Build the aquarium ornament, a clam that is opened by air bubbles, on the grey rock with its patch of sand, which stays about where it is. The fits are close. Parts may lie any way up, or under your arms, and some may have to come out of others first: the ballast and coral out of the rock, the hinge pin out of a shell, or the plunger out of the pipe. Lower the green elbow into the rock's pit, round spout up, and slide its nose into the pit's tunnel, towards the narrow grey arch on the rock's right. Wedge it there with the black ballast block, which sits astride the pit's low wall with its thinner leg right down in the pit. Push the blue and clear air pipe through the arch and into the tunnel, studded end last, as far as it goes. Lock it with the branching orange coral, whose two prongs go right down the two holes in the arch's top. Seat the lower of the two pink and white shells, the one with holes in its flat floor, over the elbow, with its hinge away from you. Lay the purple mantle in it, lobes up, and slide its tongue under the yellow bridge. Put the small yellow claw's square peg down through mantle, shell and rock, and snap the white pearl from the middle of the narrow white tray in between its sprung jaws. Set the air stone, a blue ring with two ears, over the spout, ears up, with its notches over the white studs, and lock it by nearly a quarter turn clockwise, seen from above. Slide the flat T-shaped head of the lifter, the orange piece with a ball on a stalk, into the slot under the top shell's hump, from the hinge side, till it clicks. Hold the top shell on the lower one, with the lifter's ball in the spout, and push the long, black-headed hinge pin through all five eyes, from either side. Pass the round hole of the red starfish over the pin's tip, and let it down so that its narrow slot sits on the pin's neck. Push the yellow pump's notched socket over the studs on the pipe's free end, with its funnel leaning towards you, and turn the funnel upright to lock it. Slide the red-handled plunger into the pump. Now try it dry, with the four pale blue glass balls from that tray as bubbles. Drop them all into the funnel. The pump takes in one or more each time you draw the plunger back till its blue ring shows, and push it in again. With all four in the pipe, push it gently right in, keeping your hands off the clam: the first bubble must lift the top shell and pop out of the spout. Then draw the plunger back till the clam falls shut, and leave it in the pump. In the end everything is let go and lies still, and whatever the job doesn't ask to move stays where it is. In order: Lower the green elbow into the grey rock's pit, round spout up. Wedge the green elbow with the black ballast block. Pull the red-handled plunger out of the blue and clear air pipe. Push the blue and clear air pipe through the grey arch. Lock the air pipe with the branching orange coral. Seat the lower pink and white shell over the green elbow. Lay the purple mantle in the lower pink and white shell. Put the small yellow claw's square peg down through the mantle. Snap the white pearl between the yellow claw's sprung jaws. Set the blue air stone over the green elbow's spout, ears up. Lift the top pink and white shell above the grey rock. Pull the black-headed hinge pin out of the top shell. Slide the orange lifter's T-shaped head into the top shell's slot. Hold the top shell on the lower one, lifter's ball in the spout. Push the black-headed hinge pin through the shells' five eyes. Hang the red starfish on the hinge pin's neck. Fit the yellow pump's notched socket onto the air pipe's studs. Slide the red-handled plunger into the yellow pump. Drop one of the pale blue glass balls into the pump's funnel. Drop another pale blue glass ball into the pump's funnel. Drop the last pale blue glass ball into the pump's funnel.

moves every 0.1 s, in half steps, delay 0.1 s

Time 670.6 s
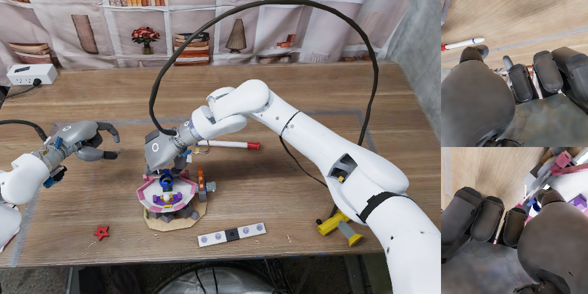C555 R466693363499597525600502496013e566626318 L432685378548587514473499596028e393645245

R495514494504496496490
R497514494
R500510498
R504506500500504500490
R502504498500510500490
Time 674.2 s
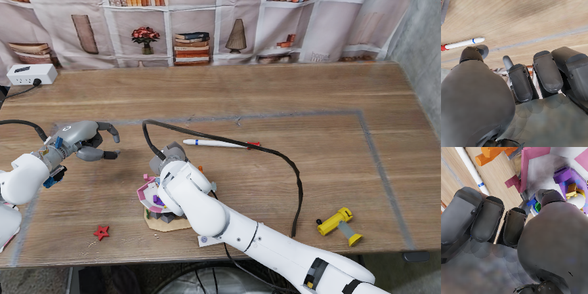C555 R470699360525596511531503405013e558659285 L432685378548587514473499596028e393645245

R499502494
R499502494
R499502494
R499502494
R499502494
R499502494
R499502494
R498502496
R498502498
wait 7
R498502498500500500515
R498502498500500500515
R500502498500500500512
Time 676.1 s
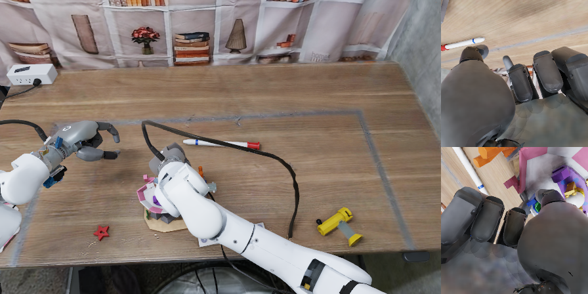C555 R470699358525596510529502404017e557659284 L432685378548587514473499596028e393645245

R505498506
R505498506
R505498506
R503498506
R500484504
R496472502
R488452501
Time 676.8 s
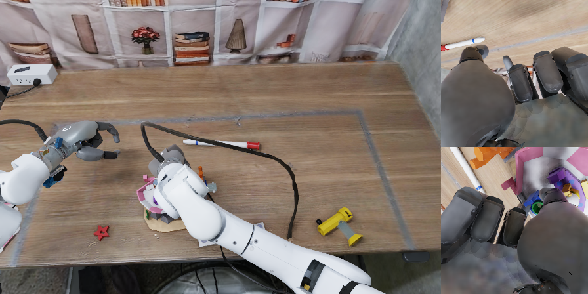C555 R470698358526596509529501404023e556659284 L432685378548587514473499596028e393645245

R484442501
R488458503
R494480505
R498494504
R498496504
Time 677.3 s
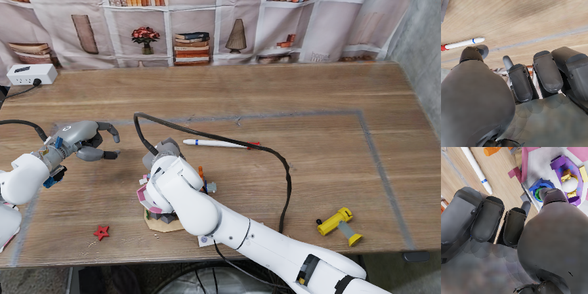C555 R468691357525596510529502404023e555658287 L432685378548587514473499596028e393645245

R498496504
R500496502
R500496502
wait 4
R523484510494498505500 L508500497503506506500
R548470522487498509500 L515500491507514513500
R565458538489500509500 L521500488509520515500
R563460537489500511500 L521502486507520515509
R565468536489502513500 L517504487507520515509
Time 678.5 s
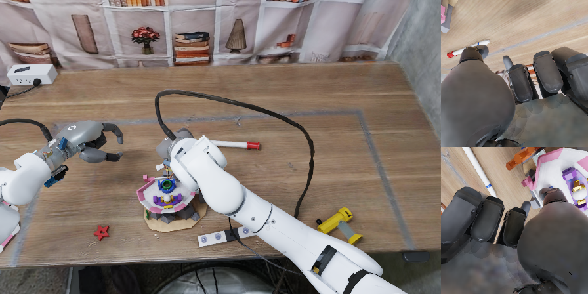C555 R476686361520598502532495405023e562656290 L435684377542590514483493598030e392644245

R569470538489504515500 L519504488507520515505
R569474536491506517500e569480512 L517504487507520515505
R573480536491508517500e576476508 L519504488509520515505
R573480538492508517500 L517504489509520515500
R569482536494510520500 L519504488507520515505
